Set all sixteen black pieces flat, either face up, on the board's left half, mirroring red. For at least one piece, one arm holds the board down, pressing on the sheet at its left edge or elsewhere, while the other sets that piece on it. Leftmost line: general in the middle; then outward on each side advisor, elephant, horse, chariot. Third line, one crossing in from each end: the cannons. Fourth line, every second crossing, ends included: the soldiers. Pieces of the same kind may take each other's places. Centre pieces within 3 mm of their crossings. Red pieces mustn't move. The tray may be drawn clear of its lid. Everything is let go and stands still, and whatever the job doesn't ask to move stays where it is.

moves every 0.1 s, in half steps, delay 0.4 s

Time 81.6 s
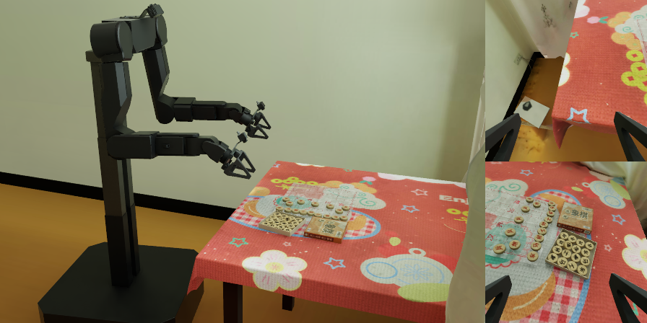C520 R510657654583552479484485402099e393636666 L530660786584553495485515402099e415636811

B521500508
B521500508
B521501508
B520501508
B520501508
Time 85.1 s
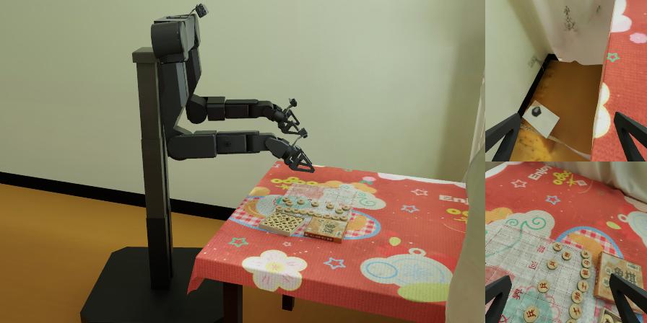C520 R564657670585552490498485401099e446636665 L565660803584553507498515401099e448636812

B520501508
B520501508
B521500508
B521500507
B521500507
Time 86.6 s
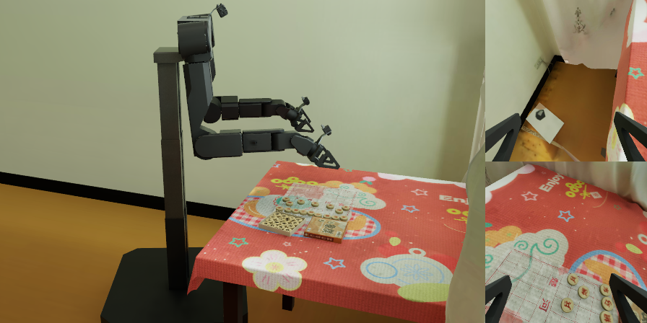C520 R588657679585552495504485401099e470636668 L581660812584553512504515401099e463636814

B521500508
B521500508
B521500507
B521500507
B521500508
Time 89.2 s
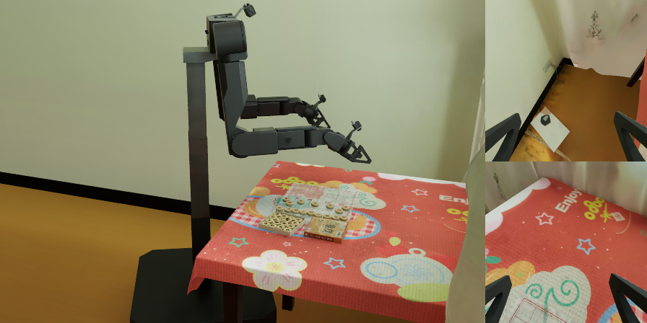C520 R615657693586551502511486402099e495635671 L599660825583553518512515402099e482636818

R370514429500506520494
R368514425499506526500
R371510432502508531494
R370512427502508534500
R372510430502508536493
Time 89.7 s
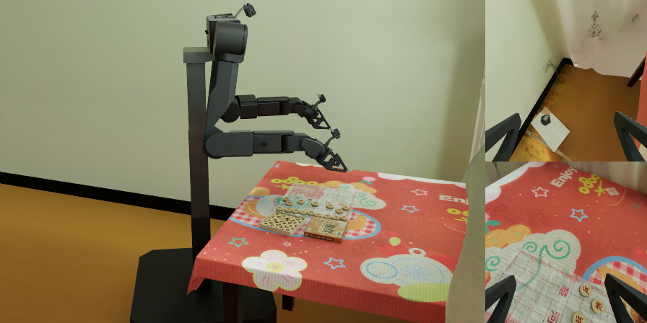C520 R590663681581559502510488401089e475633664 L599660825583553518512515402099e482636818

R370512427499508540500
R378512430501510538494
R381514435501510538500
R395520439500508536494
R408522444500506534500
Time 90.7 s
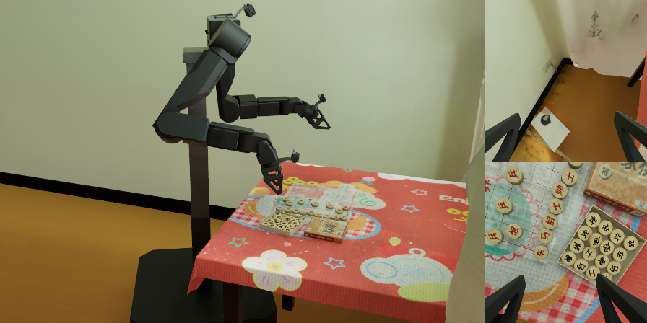C520 R530673653528596499500499400070e441611648 L599660825583553518512515402099e482636818

R504510497
R500504496
R500504496
R500504496
R500504498
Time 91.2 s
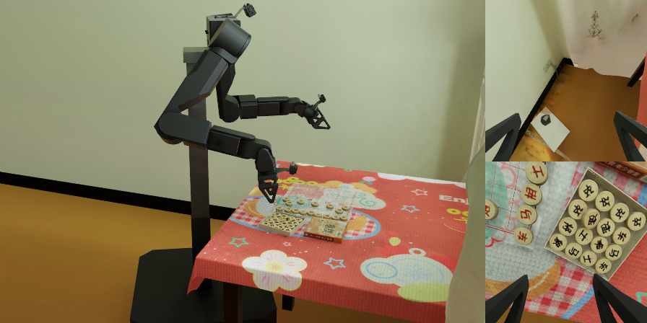C520 R526679650517598499497500400065e442611647 L599660825583553518512515402099e482636818

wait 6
R506502487 L494506481502504502491
R510504471 L491510463503508504491
R516510437498506502494 L479514429507518509485
R518516418498512504494 L464526397508526515491
R520518404499528508470 L454534369509534521484
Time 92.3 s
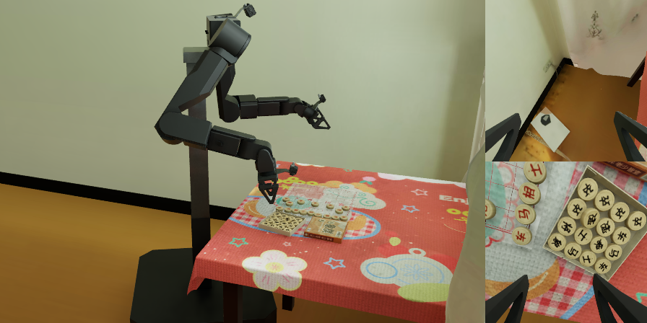C520 R526680650517599500497500400065e443611646 L599660825583553518512515402097e482636818

R518518405501542512474 L454532355509540523490
R515528427502550514485 L456524351511546524484
R515536447504552515500 L457524358515548524491
R509542477504546513500 L457526358517552526485
R506542497505540511500 L458528354516556530491
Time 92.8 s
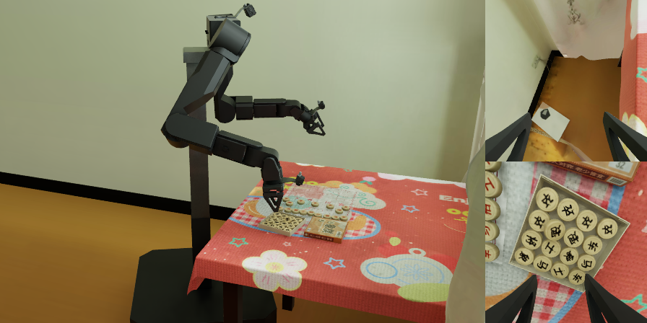C520 R530683636512599500486501401039e450611641 L593665806577563508491523403072e479636817

R495538511505524509500e521516511 L464522354517556528484
R495528507503510504500e513502496 L474518356515556528490
R494514501 L465528357514554532485
R495504495 L461536360518554532491
L462536366516552532485
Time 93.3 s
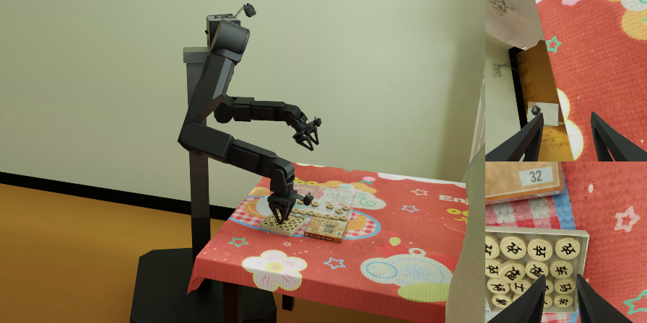C520 R535690626501600499450500413031e460619644 L579673773556582488443527423048e483636815

L464532371514548530490
Re500490486 L469530389515542528490
Re500488484 L466532399515540526500e583472434
R495500495 L471536424513532522500e573470449
R492502499 L472542446514528518500
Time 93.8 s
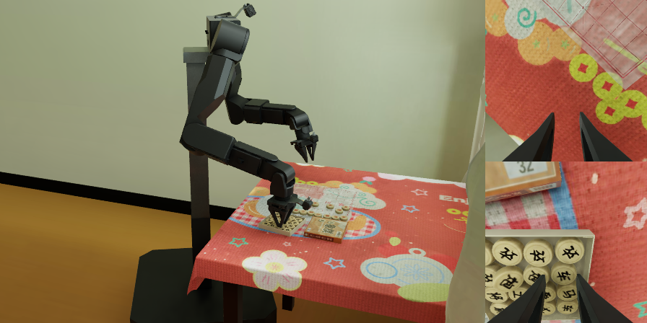C520 R534693627500600500448500415031e462619643 L569679738522596481407515466020e503634802

R492502501 L470552478508518513500
R492502501 L470554498505510509500
R494502501 L482544516507504505500
R498502502e500488484 L486534514505502505500e513494512
Re502490484 L490524513e513494512
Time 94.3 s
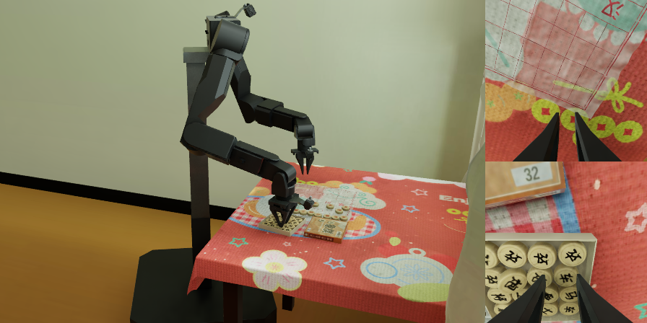C520 R535692627500600501448500415031e463618642 L562686720502599485400501492016e517629791

R498500498 L498514516
R502498498 L508506513
L507506511
L505506509
L505508511
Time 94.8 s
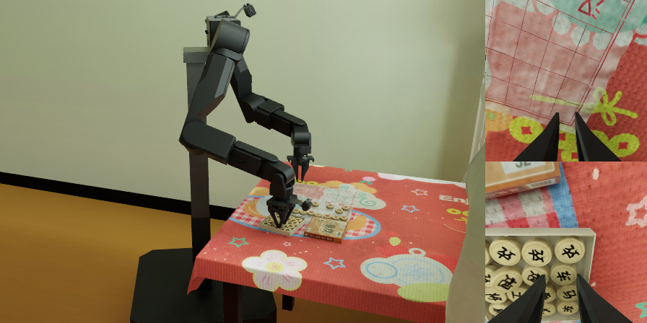C520 R534693627499600501447500415031e462617640 L558691720500599486400499495016e518629790

L503506508
L501504506
L500502502
hold
hold
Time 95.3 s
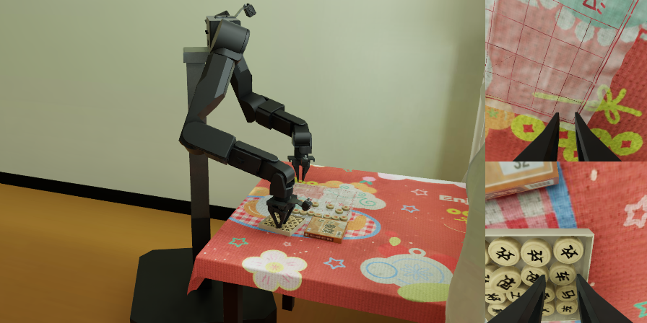C520 R534693627499600500448500415031e462617640 L559691721500599487400499495016e519628791

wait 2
R496504500
R492506499
R494508501
R496510501
R494512503
R490512503
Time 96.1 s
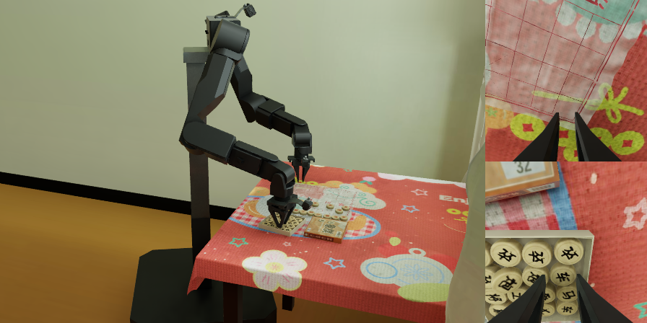C520 R534693627500600500448500415031e462617640 L559692721500599487400499495016e519628791

R490510503e497494494
R488510502e497494494
R494506501500500504509
R500504504500500502509
R503502506500500500512
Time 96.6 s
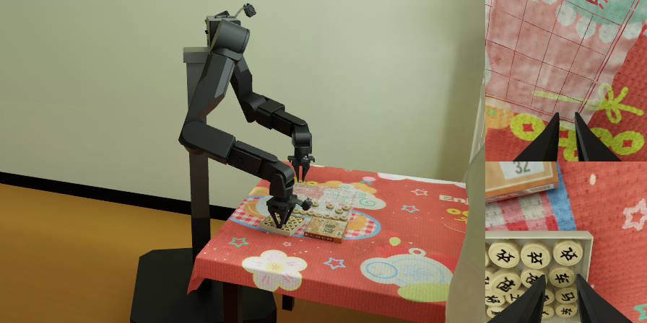C520 R534693627501600500448501415031e462617640 L559692721500599487400499495016e519628791

R505502507500500500508
R504502502500500500505
R502502498
R507494495
R513486494e510492485
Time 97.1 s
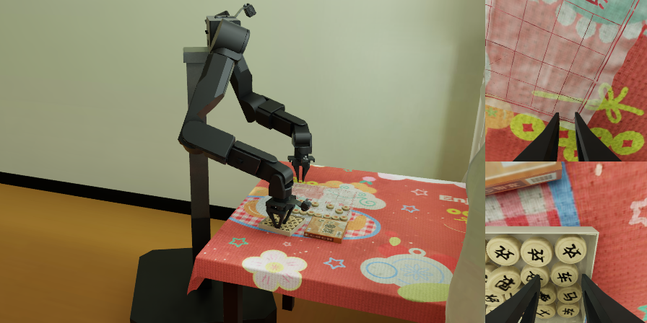C520 R533694628500600500448500415043e462616639 L559692721500599487400499495016e519628791

R511478493e506488483
R507476495
R496492498500500500489
R489506493502502502489
R495510493502502502492
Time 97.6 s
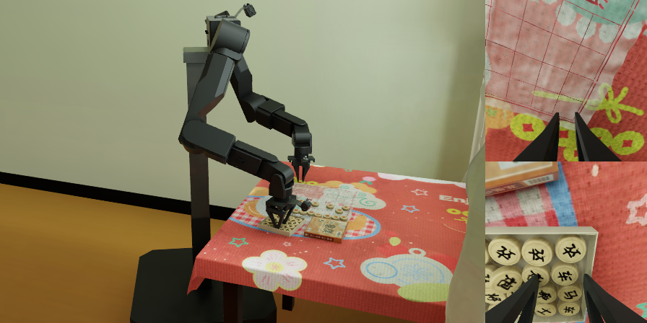C520 R534693627500600500447500415045e462615638 L559692721500599487400499495016e519628791

R498512498
R498510498
R500508498e505498495
R500506500
R500504498
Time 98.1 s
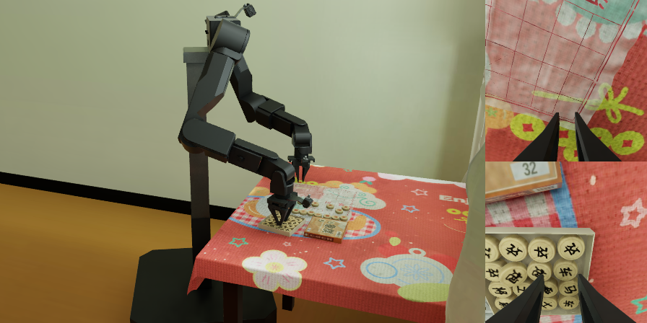C520 R534691627500600500448500415034e462614636 L559692721500599487400499495016e519628791

R500504496
R500504496
R498504498
hold
hold
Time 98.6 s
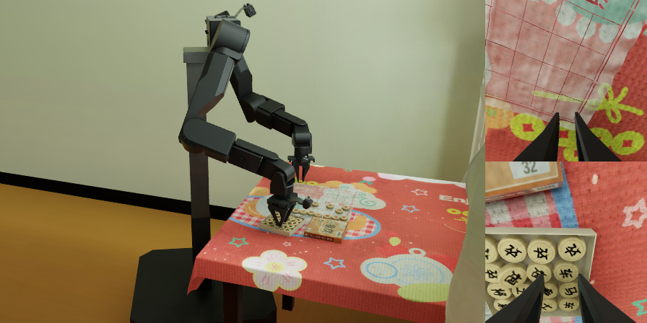C520 R534692627500600501448501414034e463613636 L559692721500599487400499495016e519628791

hold
R500500498498502500500
R501500494
hold
hold
hold
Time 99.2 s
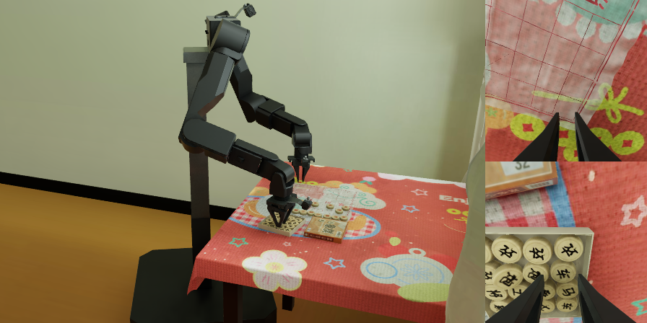C520 R533692627499600501448500415034e463613636 L559692721500599487400499495016e519628791

hold
R502506502
R500510504
R501512504
R501510504
R495512505
R487514506
R485512508
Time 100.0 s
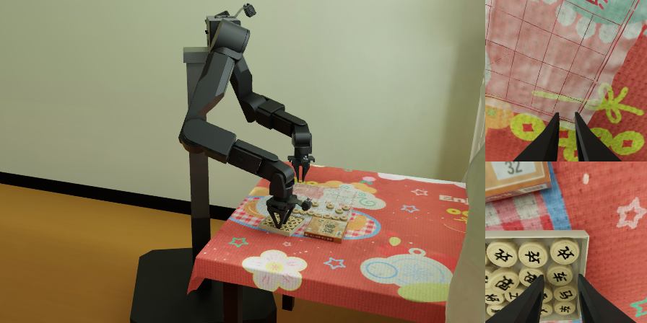C520 R533693626499600499447499415034e463613636 L559692721500599487400499495016e519628791

R485510508
R492506513500500502508
R498504516500500502508
R500504520502500500512
R500506520502500500508
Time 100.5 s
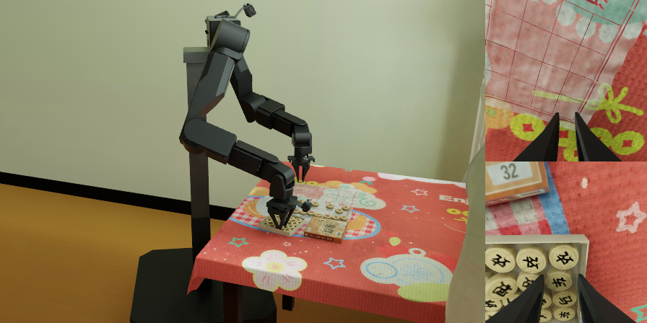C520 R534694625500600499447499415034e463614636 L559692721500599487400499495016e519628791

R498504516502500500505
R499504510
R503496508
R507486505
R505480505
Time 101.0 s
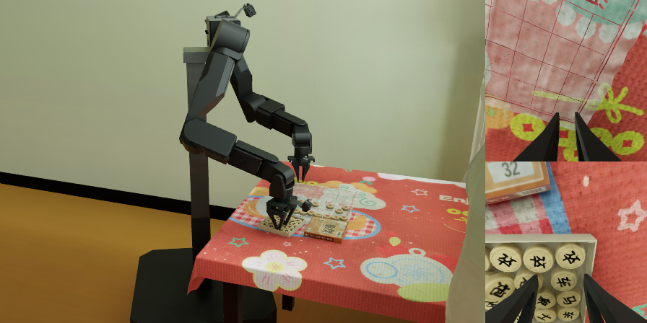C520 R534694626500600498447498415046e463614636 L559692721500599487400499495016e519628791

R501478504
R498486498502498498488e496484485
R493496489502498500488e498484484
R488504486498496502492
R490512503
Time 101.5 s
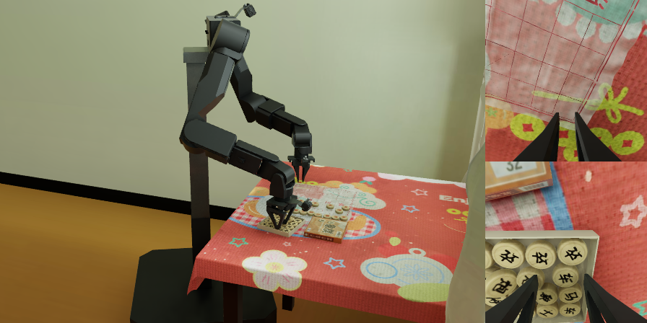C520 R534693627499600499446498416046e464614636 L559692721500599487400499495016e519628791

R487512506
R487508506
R489506505
R489506505
R489506505
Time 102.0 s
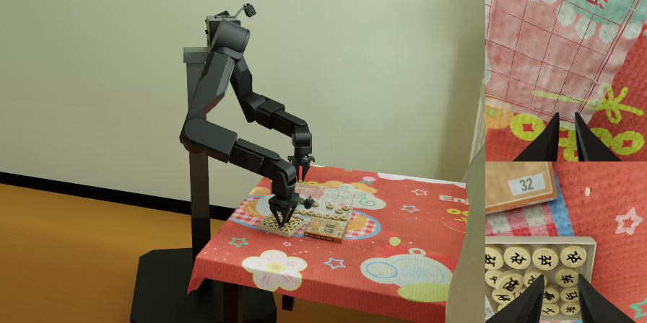C520 R536691625501600499447500415034e464613634 L559692721500599487400499495016e519628791

R489506505
R489506505
R492504503
R494504503
R498502504
R498502504
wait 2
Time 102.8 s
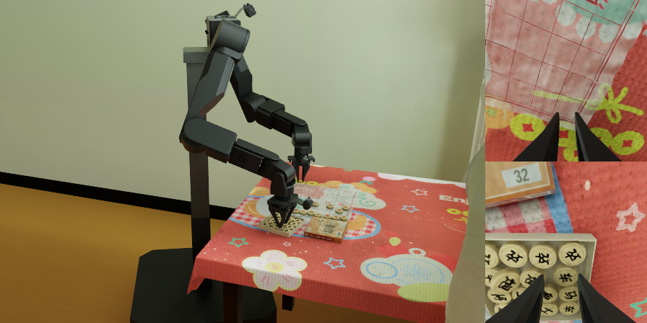C520 R534692626500600499447500415034e464613634 L559692721500599487400499495016e519628791

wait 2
R497500496500502502500
R493500491498506504500
R495500491498504504500
R499500494
R500500496
R500500496
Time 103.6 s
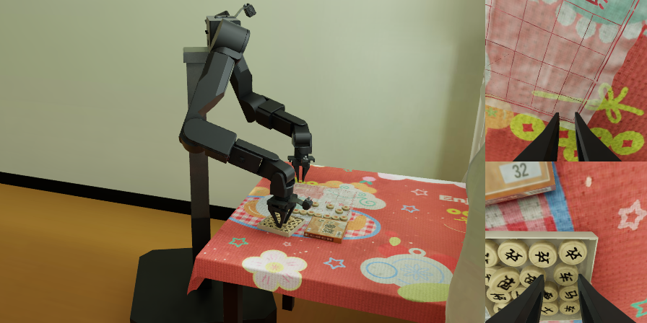C520 R534692626499600499446499416034e463613635 L559692721500599487400499495016e519628791

R500500496
R500500496
R502500496
R502498496
R502498496
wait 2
R504504502
R501508504
R500512504
R504512502
R506512503
R508512503
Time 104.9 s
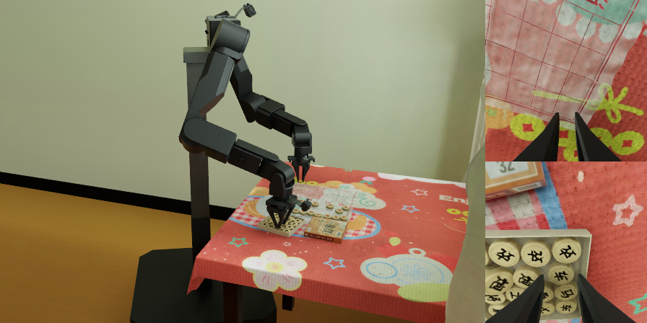C520 R532693625497600499446498416034e464613635 L559692721500599487400499495016e519628791

R507512505
R505512507
R505508507
R505504507
R507502507
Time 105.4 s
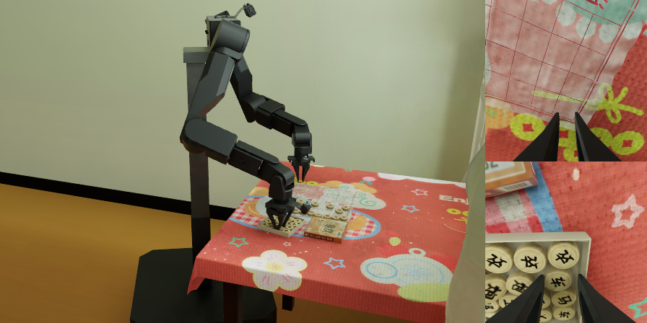C520 R532695624497600498445497416034e464613635 L559692721500599487400499495016e519628791

R507502507
R505502507
R502502502
hold
hold
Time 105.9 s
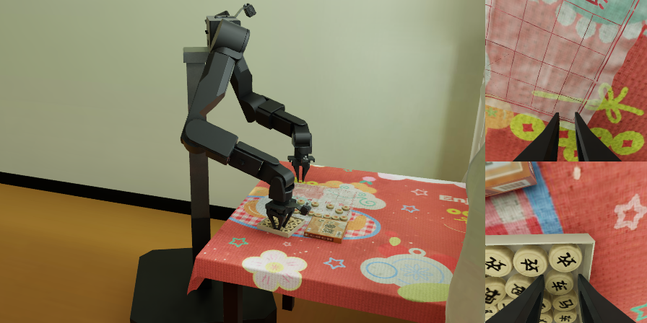C520 R532696625497600498445497416034e465613635 L559692721500599487400499495016e519628791

hold
R500500500500500500489 L500506504
R502500500500500500489 L500508504
R500498500500500500493 L497512508
R500494498 L497514510
R500486498 L497516512
R502478498 L496518516e510494513
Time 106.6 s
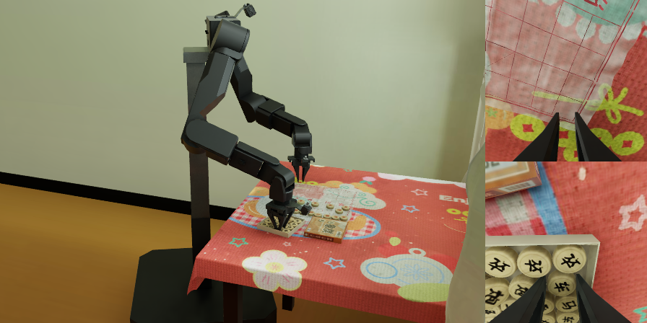C520 R533696625497600499445498416028e465614635 L559692721500599487400499495016e519628791

R502462496498500498506 L496516518e512494516
R504450497 L500514520
R524442519 L502510514
R550436538 L499510510
R591454576499492494500e565514492 L499510510
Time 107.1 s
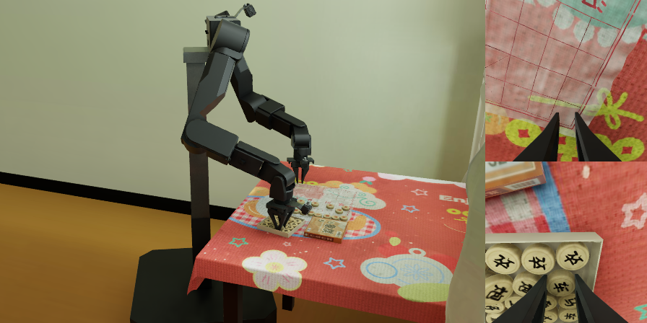C520 R533695626497600500445498416027e465614635 L558693721499599486400499495016e519628791

R621474600501488492500e600528502 L499510512
R622486608500484496500 L501510512
R616492605500488496500 L501510512e513494512
R607500612502488498500 L501508512e513492512
R601508615504486500500e620520537 L502506514
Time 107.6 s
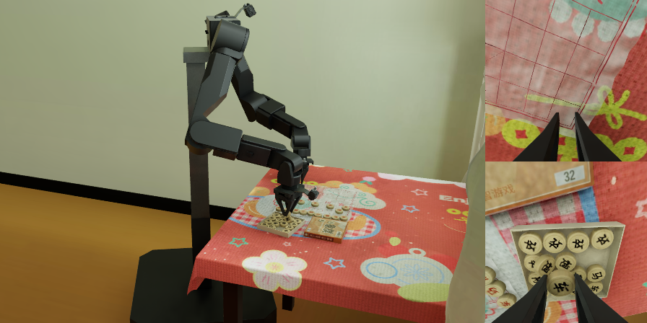C520 R542686637496600499444497417027e471615636 L558694721499599486400499495016e521627793

R599506609502484500500e625508535 L503506512
R602504601500482500500 L499506506
R602504601500486500500 L498504504
R599510609502486502500 L498504504
R596508603501484504500e616486573
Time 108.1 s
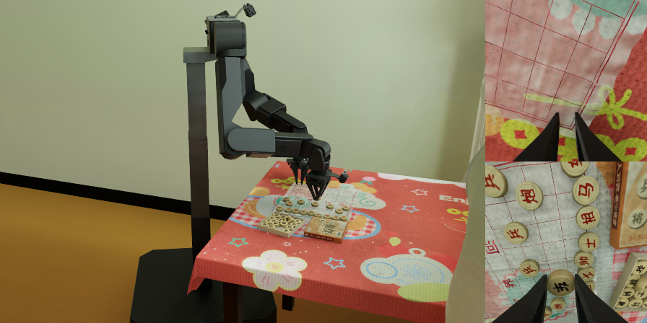C520 R573684666499600500457499410027e502623646 L558695722500599487400499495016e522627794

R593508592500486504500e612474570 Le511492507
R583506577498488502500 Le513492506
R571510575500490504500 L504498500
R549528562500492504500 L506496499
R539538547500494504500
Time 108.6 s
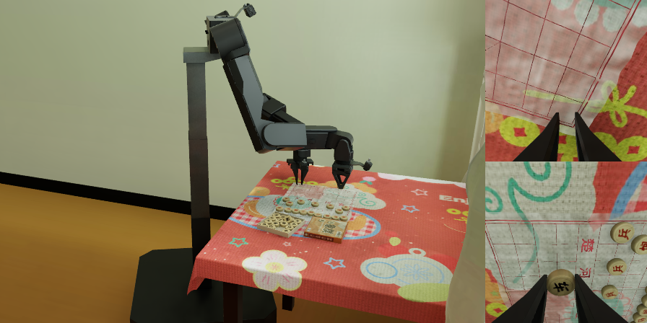C520 R597683690501600500468500405027e527623660 L558696723499599487400499495016e522626794

R513552522499498506500
R498558504499502508500
R489548495499502506500
R491534493499504506500
R496514498 Le509494505
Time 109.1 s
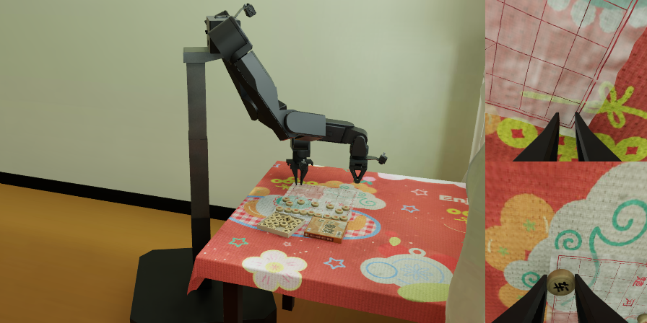C520 R614686707503600500478501402027e545617677 L558696723499599488400499495016e523626795

Le509494505
L503502504
L500502504
hold
hold
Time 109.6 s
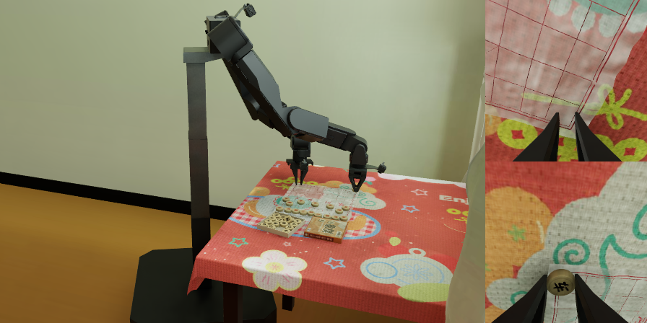C520 R613695707500600498478498402027e548616682 L558695722499599487400499495016e524625795

hold
hold
hold
hold
L500500498
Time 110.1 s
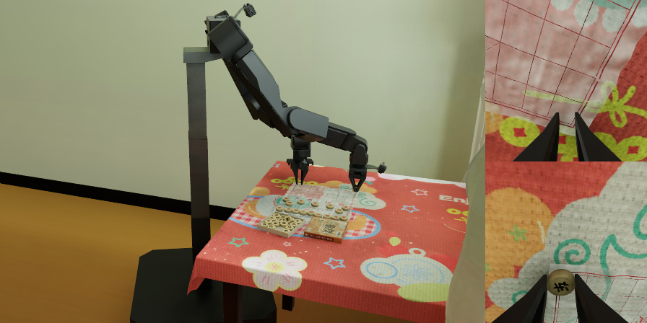C520 R613695707500600499478499403027e548616682 L558696723500599488400499495016e525625795

hold
L500504500
L498506502
L498508504
L497508506
L497508506
L497508506
L499508506
L499508506e507496505
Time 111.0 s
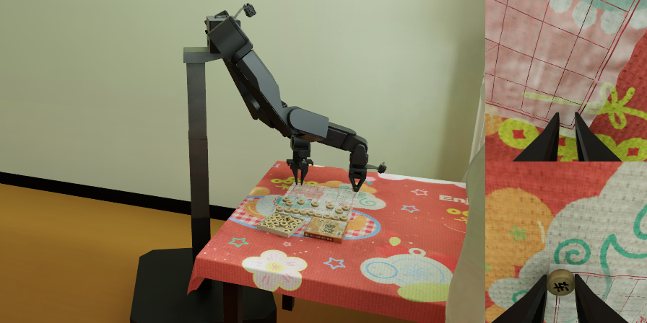C520 R613695707499600499477499403027e548616682 L558696723500599487400499495016e525625795

L499508506e508496503
L501504508
L505504509
L505504507
L503504506
L503502506
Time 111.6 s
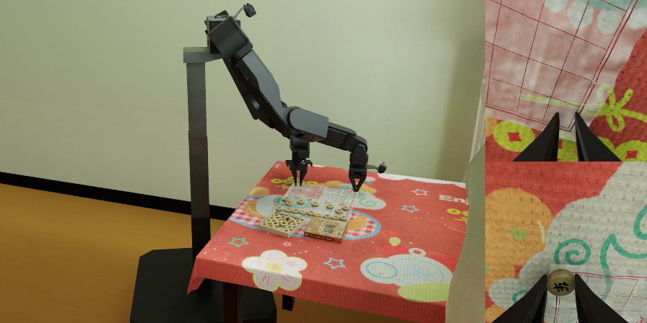C520 R613695707499600499477499403027e548616682 L557697723500599487400499495016e525624795

L501502506
L501502504
hold
hold
hold
hold
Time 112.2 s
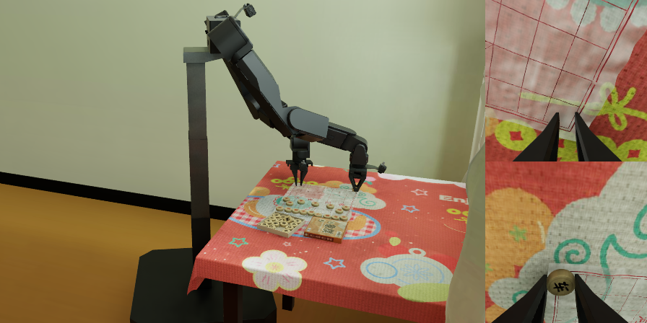C520 R613695707499600499477499403027e548616682 L558697723500599487400499495016e526624796

R502504498
R504508499
R502510498
R500508500
R496508501
R498504500
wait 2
R498504502
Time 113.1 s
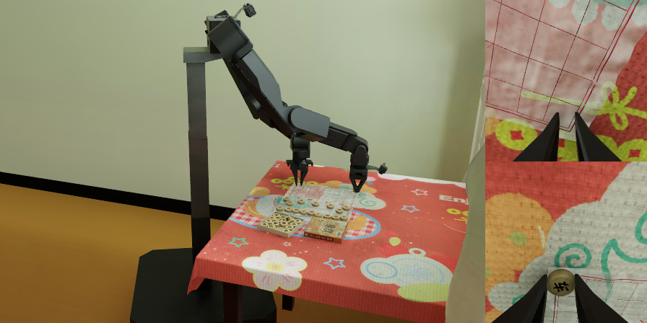C520 R614696707500600499477499403027e549615682 L558697723500599487400499495016e526624796

R496506501
R496506501
R494506501
R494506501
R494506499
R494506499
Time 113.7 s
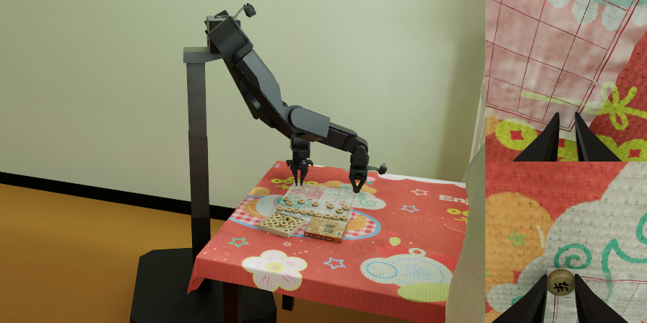C520 R614696707500600499477499403027e549615683 L558697723500599487400499495016e526624796

R494506499
R496506501
R498504500
R498504500500500500514
R496504500500500500514
R496502500500500500510
hold
R496502500
R496504498
R497502496
R497498494
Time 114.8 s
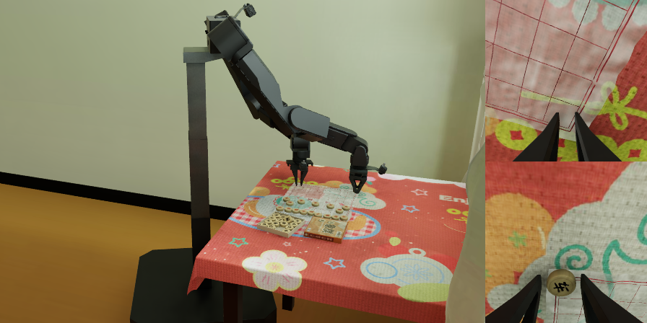C520 R614696707500600499477500403039e549615683 L558697723500599487400499495016e526624796

R501496494
R502494496
R505490495
R505488495
R503488490 L501494492498500500500
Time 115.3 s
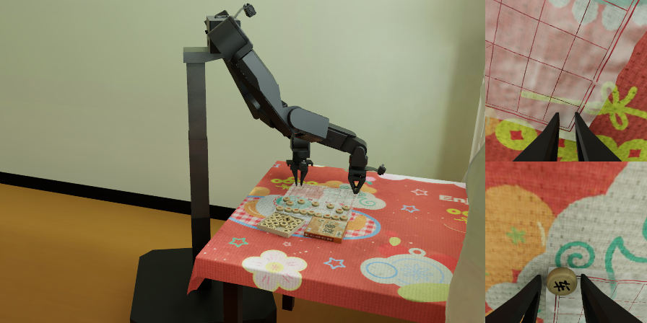C520 R612697708500600500478500402039e548616683 L558697723500599487400499495016e526624796

R502488486 L504486484496502498500
R504474484 L505476474493504495500
R504460486 L505464462489506495500e512492499
R484448470 L504450468487498492500e503498512
R459446453 L505440474487492490500
